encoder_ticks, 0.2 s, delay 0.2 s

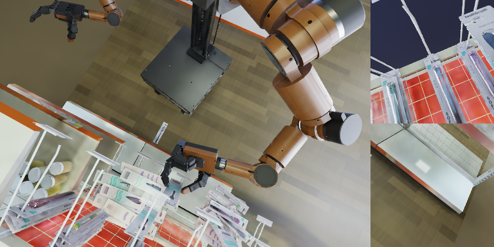R joints 93 -100 53 32 -82 -117 -9, 482 -552 721, 70 13 -71, -14 99 5, 150, tips -94 -46 167, -185 -207 114, -161 -231 111, -37 -90 44, -19 -109 35. L joints -61 -41 -122 90 -141 -63 28, 701 486 958, 95 21 22, 13 -93 33, 45, tips -92 74 149, -110 132 148, -75 137 148, -37 90 42, -19 109 35. Torso joints 611. Base. Head 24 29. Camera 589 441 1605, -14 -11 -98, -62 79 0
3102,912,2653,2410,1118,715,1944,150,-94,-46,167,-185,-207,114,-161,-231,111,-37,-90,44,-19,-109,35,1359,1585,661,3071,448,1328,2362,45,-92,74,149,-110,132,148,-75,137,148,-37,90,42,-19,109,35,611,0,0,2048,2323,2373

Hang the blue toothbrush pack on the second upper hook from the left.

3102,912,2653,2410,1118,715,1944,150,-94,-46,167,-184,-207,115,-161,-231,111,-37,-91,43,-19,-109,34,1485,1559,530,3048,395,1246,2479,44,-92,74,149,-110,132,148,-75,138,148,-37,90,42,-18,109,35,611,0,0,2051,2323,2373
